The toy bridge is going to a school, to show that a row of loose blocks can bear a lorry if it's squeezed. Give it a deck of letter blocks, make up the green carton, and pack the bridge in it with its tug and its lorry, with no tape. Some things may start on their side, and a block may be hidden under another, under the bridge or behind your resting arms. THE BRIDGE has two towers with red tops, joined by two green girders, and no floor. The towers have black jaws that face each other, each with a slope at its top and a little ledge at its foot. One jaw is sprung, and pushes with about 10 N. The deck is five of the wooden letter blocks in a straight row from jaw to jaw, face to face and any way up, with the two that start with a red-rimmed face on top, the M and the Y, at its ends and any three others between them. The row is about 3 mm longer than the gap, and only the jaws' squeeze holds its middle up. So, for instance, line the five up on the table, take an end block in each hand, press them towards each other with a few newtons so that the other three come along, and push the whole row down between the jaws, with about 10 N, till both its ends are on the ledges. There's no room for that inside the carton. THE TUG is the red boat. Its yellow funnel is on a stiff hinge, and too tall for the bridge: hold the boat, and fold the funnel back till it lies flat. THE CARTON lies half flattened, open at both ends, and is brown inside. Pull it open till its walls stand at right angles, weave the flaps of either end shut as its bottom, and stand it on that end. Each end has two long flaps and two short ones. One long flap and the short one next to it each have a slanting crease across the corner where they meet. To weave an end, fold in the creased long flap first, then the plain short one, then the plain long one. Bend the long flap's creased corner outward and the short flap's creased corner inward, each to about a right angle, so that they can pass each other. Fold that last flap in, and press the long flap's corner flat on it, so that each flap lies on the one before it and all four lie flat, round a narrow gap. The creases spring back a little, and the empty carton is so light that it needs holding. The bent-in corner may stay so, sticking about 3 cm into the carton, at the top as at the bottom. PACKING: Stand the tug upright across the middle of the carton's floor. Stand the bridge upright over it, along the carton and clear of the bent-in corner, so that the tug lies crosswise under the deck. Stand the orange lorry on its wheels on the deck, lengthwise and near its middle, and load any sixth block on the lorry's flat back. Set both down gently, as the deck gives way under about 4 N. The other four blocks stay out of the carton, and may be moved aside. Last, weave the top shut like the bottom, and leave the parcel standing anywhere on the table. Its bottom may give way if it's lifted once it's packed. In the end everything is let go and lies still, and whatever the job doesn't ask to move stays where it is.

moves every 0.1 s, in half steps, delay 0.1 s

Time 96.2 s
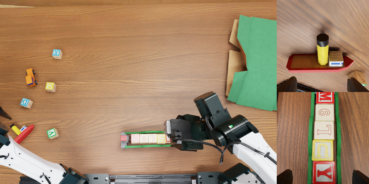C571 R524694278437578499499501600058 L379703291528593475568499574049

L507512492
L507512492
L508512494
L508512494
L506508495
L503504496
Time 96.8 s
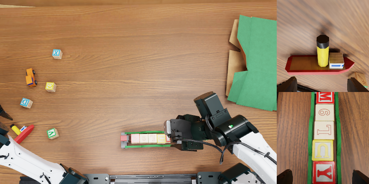C571 R524694278437578499499501600058 L379704291529592474568499574049

hold
hold
hold
hold
L505510497503498501500
L510520497504496503500
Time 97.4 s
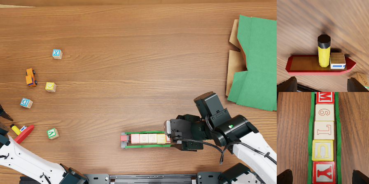C571 R524694278437578499499501600058 L379705290529592474568500574049

L512528497
L507524501
L502520504503498501500
L502516504
L502518504
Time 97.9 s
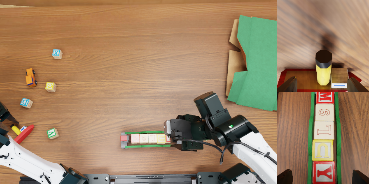C571 R524694278437578499499501600058 L380712289528592474567500575049

L503516501
L503516501
L503520501
L504524500
L506522499
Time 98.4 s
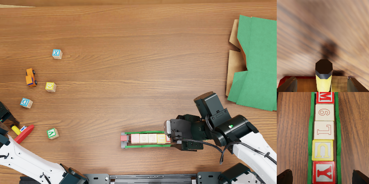C571 R524694278437578499499500600058 L380715290527593475567500575049

L504518500
L504514500
L503512501
L504510500
L504508500
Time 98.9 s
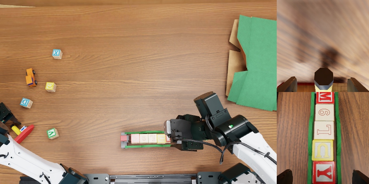C571 R524694278437578499499500600058 L380717290528593475567500575049

L504506500
L503506501
L503506501
L503504501
hold
hold
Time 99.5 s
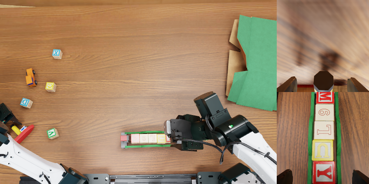C571 R524694278437578499499500600058 L381718289529592474567500575049

hold
R501494529495492503500 L501500502500500500460
R501486557490484503500 L501500502500500500460
R496480580488474508500 L501500502500500500473
R492482553496474511500 L501500502500500500485
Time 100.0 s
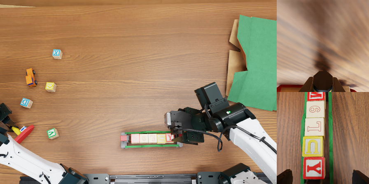C571 R526693286440579491498510600058 L381718289529592474567500575015

R489484554503476516491 L499500503500500500485
R490486558502478519491 L498500501500500500485
R491490578499478521495
R491494560500480518500
R490494563502482519495
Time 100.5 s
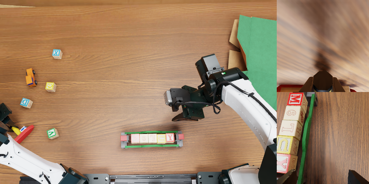C571 R525691300436575482487512598049 L381718289529592474567500575015

R492494566501484520495
R493498581502486521500
R494500561501488520500
R492500562501488520495
R493500568502488521495
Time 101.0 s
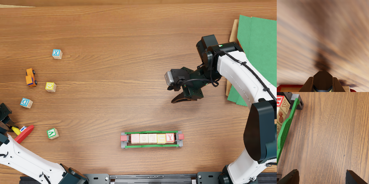C571 R525690313433571477480512597043 L381718289529592474567500575015

R492504584501488524500
R495508563501492520500
R494506565504492522495 L494470505504500505490
R493500568505494524495 L489442510506500508490
R494502583507494528500 L483414515510502511490
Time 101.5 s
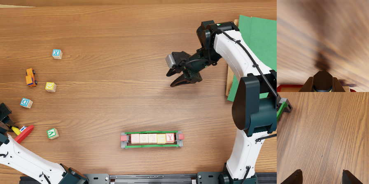C571 R525689329427564473474511596036 L381716289530592473567500575015

R496506564505494524500 L479416517511500514490
R495514567507496528494 L491422513511508522490
R493518572507498532494 L506432508506516526490
R494526583509500536500 L519440502502522526490
R497524557506500530500 L520456499499520521490
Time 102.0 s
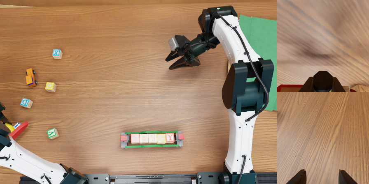C571 R524691345420554474471504596030 L380707291521595476569503572016

R497516530506500522500 L525456501500522527490
R495502512503498514500 L529452504502526537490
R495500507501498511500 L546440513508530543490
R496506502497500508500 L557434521511530546490
R498508501497498508500 L565442519512526543490
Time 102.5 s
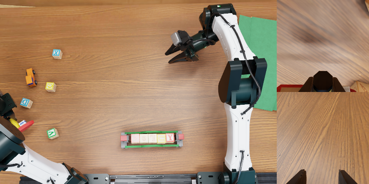C571 R524692349416549476472499596030 L389701295498598478579515559016

R498510501496498506500 L568452520510522539490
R500510500 L554464511509514531490
R502506499 L553468512510510531490
L558468514515510531490
L565466519517510530490
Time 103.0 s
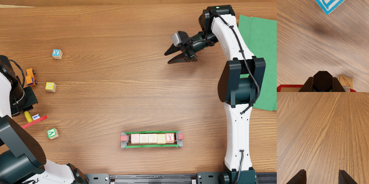C571 R524693349415547476471498596030 L401696301480597486583524549016

L566466521518510529490
L566470521520508528490
L569472522522508527490
L544476512518502523490
L544476512519500522490
